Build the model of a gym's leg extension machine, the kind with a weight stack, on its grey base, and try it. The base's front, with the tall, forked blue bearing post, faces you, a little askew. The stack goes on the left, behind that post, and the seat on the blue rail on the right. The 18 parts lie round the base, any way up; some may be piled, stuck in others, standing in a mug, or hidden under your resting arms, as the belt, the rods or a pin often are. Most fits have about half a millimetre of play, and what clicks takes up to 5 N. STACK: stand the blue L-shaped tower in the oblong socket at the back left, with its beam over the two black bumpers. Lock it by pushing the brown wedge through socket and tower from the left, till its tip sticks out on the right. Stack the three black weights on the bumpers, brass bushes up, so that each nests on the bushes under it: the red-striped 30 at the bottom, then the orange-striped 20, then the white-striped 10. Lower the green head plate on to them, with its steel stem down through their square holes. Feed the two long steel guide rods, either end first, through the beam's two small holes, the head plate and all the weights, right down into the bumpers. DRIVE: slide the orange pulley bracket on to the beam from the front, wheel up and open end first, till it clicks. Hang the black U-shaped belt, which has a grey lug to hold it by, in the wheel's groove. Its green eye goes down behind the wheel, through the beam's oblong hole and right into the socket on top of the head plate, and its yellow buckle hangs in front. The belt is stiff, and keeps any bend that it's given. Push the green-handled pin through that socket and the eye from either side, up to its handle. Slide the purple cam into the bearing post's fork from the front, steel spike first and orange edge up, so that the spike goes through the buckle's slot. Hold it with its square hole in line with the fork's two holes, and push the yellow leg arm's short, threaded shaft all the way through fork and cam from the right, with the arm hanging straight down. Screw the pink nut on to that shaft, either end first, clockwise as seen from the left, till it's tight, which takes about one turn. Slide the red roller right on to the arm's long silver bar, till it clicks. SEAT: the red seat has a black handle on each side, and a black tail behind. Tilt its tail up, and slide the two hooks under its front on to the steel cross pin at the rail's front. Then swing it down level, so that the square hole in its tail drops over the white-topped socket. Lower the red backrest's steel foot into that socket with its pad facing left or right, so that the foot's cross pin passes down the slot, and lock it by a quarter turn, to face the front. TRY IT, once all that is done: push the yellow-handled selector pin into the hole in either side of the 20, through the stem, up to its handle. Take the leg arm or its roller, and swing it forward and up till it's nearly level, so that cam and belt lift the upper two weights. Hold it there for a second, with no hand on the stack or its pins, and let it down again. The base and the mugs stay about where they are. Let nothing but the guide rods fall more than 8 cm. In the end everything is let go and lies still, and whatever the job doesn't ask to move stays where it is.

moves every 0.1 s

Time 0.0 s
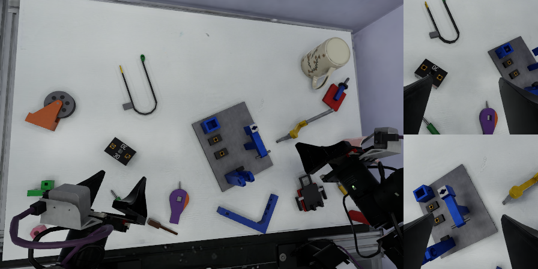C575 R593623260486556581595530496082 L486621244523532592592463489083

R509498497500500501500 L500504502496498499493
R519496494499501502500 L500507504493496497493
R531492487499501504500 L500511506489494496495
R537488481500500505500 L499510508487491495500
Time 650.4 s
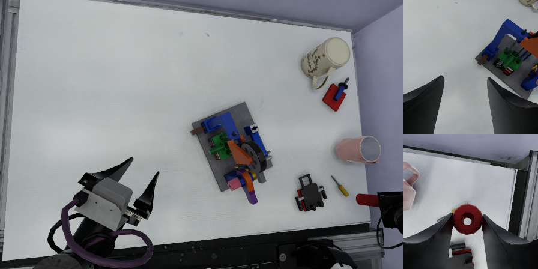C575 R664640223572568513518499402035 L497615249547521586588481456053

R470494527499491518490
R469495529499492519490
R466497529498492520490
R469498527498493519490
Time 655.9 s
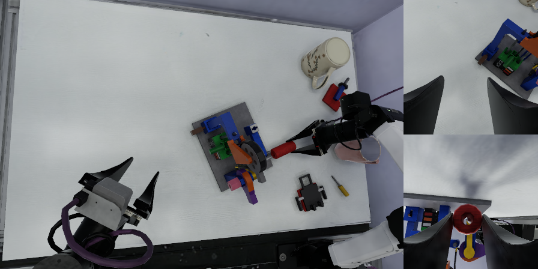C575 R608668262451586486540508409035 L497615249547521586588481456053

R498503496500499500490
R497502496
R496500499
R495498501
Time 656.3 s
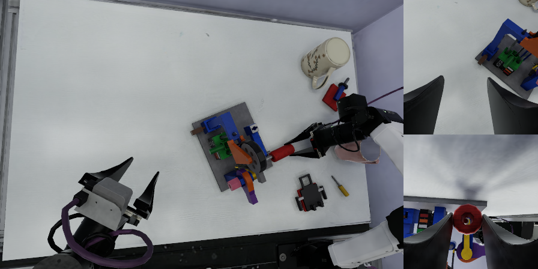C575 R608669260451586483541506409035 L497615249547521586588481456053

R495497503503499499490
R495497503503500500490
R495496503503500500490
R497496502503500499490
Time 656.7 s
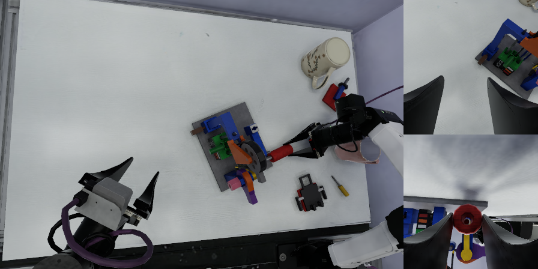C575 R607669260451585483541506409035 L497615249547521586588481456053

R498496500503500499490
R497496502503500499490
R496496503503500499490
R495496502503500499490
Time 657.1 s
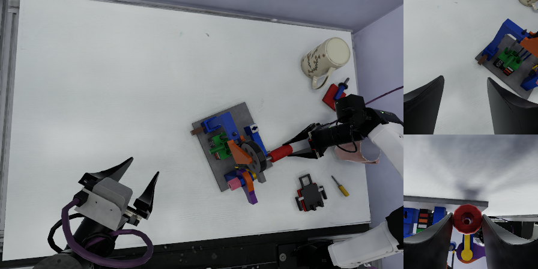C575 R606670260450585484541506409035 L497615249547521586588481456053

R494496500503500499490
R495497500503500498490
R497496501503500498490
R498495502503499498490
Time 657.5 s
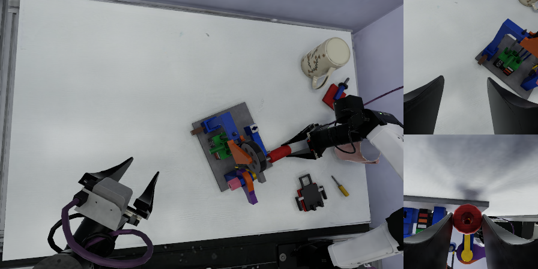C575 R605670259450585484541507409035 L497615249547521586588481456053

R498496502503499498490
R498496502503499498490
R498496502503499498490
R498496502
R499496501
